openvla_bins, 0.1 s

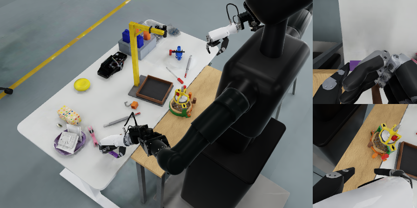R 291 -258 1339, -23 94 26, -97 -21 -7, 33, tips -15 117 192, -16 176 201, -26 128 150, -48 134 143, -69 139 137. L -196 228 1213, -1 62 78, -83 -44 35, 48, tips 58 121 193, 60 191 202, 60 135 146, 80 139 136, 101 145 128. Camera 1143, 0 -62 -78

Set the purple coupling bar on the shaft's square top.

128 129 128 128 128 128 99 128 128 128 128 128 128 128 128 128 128 128 128 128 128 128 135 117 123 138 135 120 0 128 128 128 128 128 128 128 128 128 128 128 128 128 128 128
